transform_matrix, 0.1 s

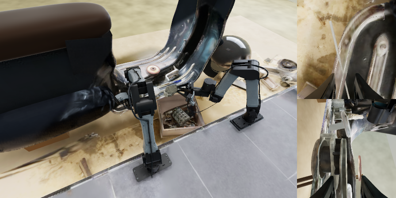R 332 -13 55, 59 81 -2, 3 0 100, 34. L 363 329 26, -9 36 -93, 98 22 -1, 25. Camera -217 462 769, 59 -28 -76, -43 -90 0
right matrix: -0.805 0.034 0.592 0.332 0.592 0.002 0.806 -0.013 0.026 0.999 -0.022 0.055; gripper: 0.034
left matrix: -0.202 0.976 -0.087 0.363 0.908 0.219 0.356 0.329 0.366 -0.007 -0.930 0.026; gripper: 0.025

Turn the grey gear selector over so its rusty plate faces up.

right matrix: -0.779 0.019 0.627 0.343 0.627 0.011 0.779 -0.011 0.007 1.000 -0.020 0.049
left matrix: -0.195 0.977 -0.089 0.363 0.909 0.214 0.356 0.329 0.367 -0.011 -0.930 0.018
